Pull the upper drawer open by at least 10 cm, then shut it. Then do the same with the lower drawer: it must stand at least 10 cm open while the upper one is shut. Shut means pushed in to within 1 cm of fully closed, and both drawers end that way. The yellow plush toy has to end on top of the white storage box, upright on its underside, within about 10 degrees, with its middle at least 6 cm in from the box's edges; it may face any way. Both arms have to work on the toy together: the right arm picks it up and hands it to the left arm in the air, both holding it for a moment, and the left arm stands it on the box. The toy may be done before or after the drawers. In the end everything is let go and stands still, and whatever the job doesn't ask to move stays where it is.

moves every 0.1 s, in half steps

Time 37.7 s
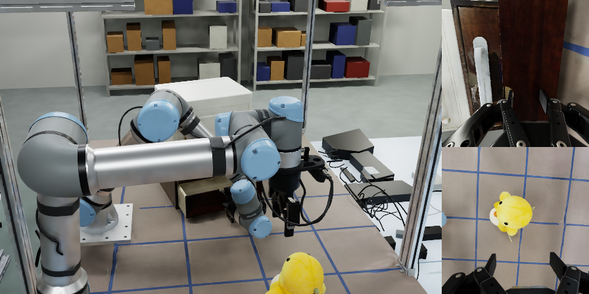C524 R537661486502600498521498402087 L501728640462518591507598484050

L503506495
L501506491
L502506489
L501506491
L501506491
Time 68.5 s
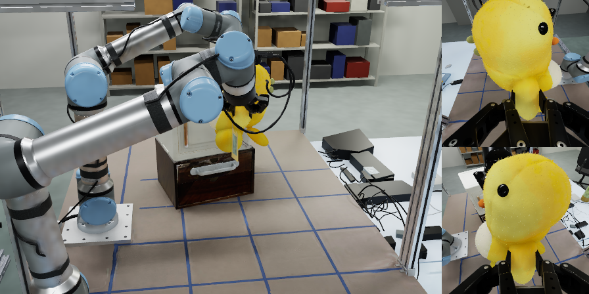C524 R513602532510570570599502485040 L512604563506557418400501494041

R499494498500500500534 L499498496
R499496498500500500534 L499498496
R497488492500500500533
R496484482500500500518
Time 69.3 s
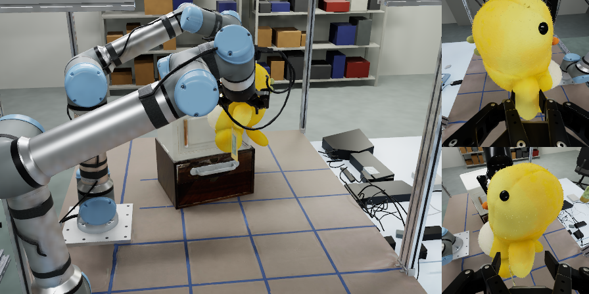C524 R513598529510570570599502485074 L512604562506557418400501494041

R495466466
R495466466
R493466467
R492466465
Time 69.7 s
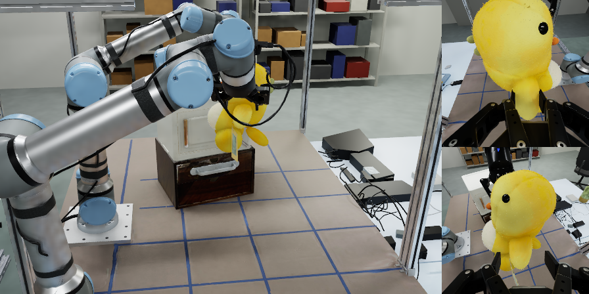C524 R512594525510570570599502485074 L512604562506556418400501494041

R495474472
R496482480
R496488489
R498494494
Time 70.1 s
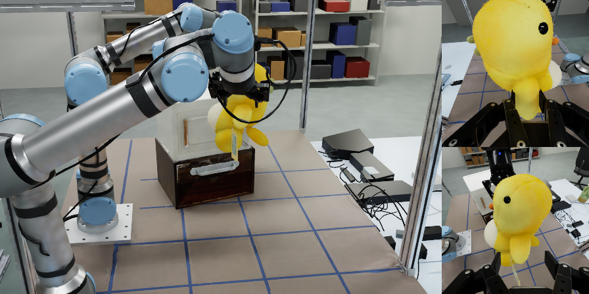C524 R512592522510570570599502485074 L512604562506556418400501494041

R499496498
hold
hold
hold
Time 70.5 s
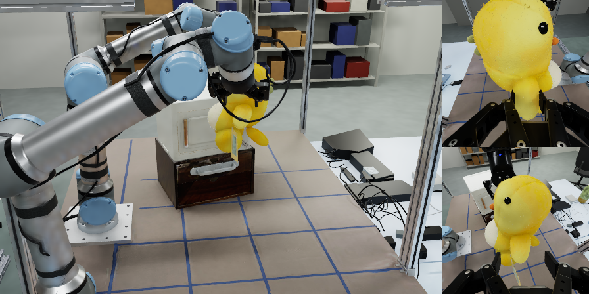C524 R512591522510570570599501485074 L512604562506556418400501494041

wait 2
L503500508500498500490
L509500533500492500490
L518502572501486502490
L528502621501476502490
L533502673499468503490
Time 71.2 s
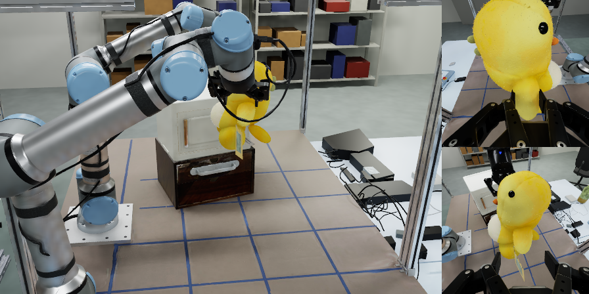C524 R512591522510570570599501485074 L514604570510557418401501489041

L530500720499458503490
L521500763496450501490
L513500713496460501490
L498498737496454501490
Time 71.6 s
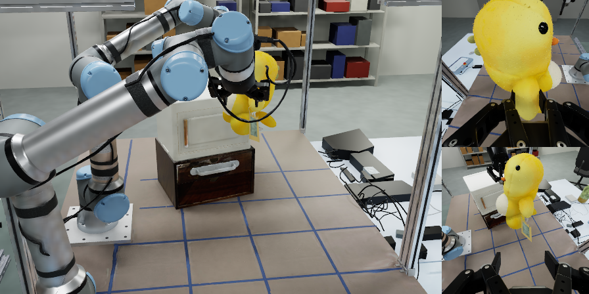C524 R512592522510570570599502485074 L517604597524556420404500471041

L477496759496450499490
L478498710496460501490
L456496740496452499490
L433494759494446500490
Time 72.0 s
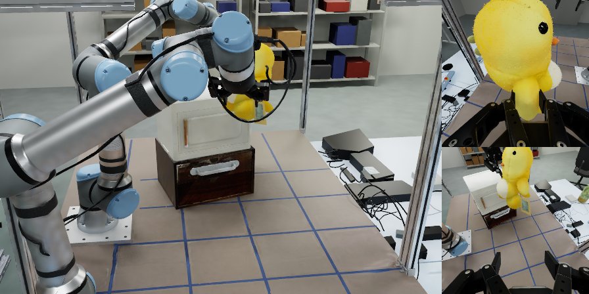C524 R512592522510570570599502485074 L514603624538555425411499454041

L440494710496456499490
L415492731495450497490
L391490739495446497490
L408492691495456497490
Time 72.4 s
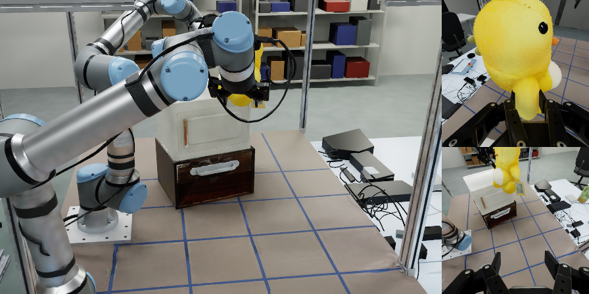C524 R512592522510570570599502485074 L505602652553553434423499437041

L384490701494452496490
L367488699494450496490
L347486704494446494490
L374488659496456495490
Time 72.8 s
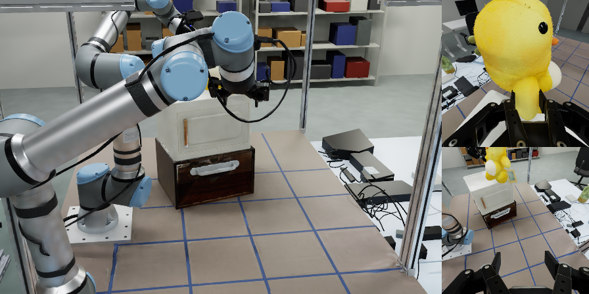C524 R512592522510570570599502485074 L490601676567550445437499422041

L370488645496458495490
L372488628496460495490
L375488616496462495490
L385490598498466494490
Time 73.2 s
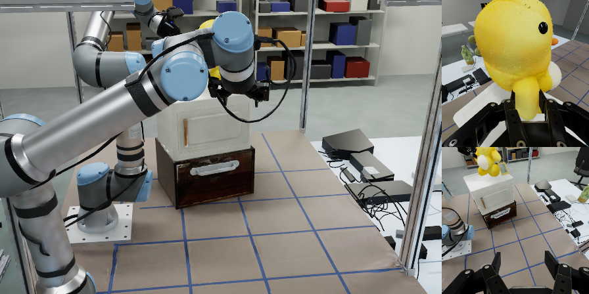C524 R512592522510570570599502485074 L475599692576548457451499413041

L411492574499474496490
L440496548499484498490
L463498527499490498490
L480498515
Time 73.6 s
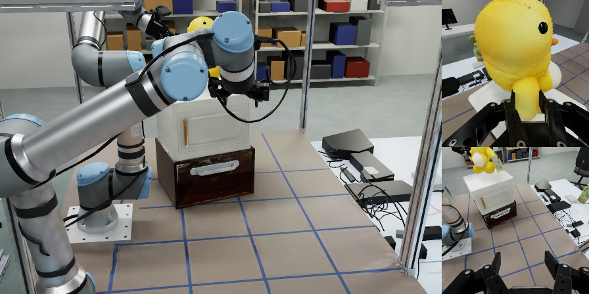C524 R512592522510570570599502485074 L467598699580547463459499409041

L490500508
L495500504
L497500503
hold
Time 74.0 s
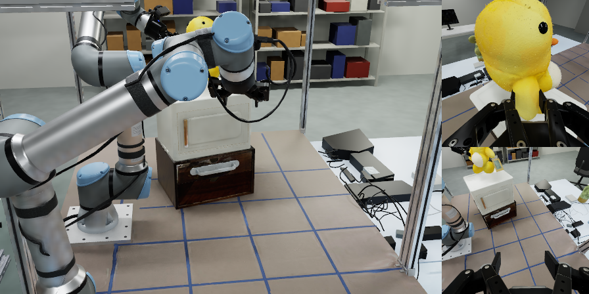C524 R512592522510570570599502485074 L466598700581546464460499408041

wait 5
L502510499501500504490
L501518497
L501518497
L502522493502500506490
L502524493502502506490
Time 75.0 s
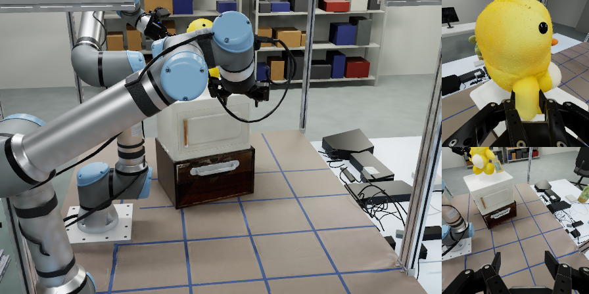C524 R512592522510570570599502485074 L466600700580548464460499408041

L503524495502502506490
L501524496502502506490
L501524496502500506490
L501522496502500506490
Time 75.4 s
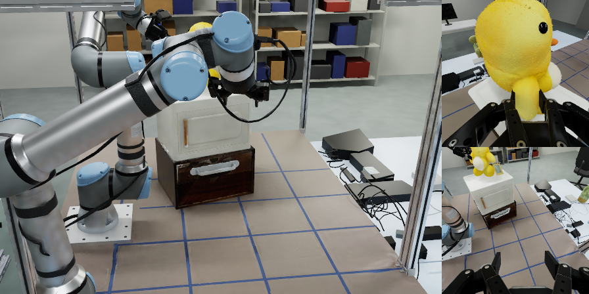C524 R512592522510570570599502485074 L466603700579550464460498408041

L501520496
L501518496
L501516496
L501516496
